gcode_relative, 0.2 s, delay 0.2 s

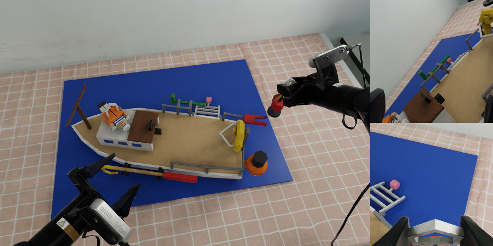R 401 -318 254, 77 23 -59, 29 -96 1, 37. L 249 112 242, 68 -71 -20, -66 -46 -60, 77. Camera 14 24 779, 53 -10 -84, -19 -98 0

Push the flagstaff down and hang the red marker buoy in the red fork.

T1 G91 G1 X0.3 Y0.9 Z1.1 A0.0 B0.0 C0.0 S0.0
T2 G91 G1 X0.0 Y0.0 Z0.0 A0.0 B0.0 C0.0 S78.1
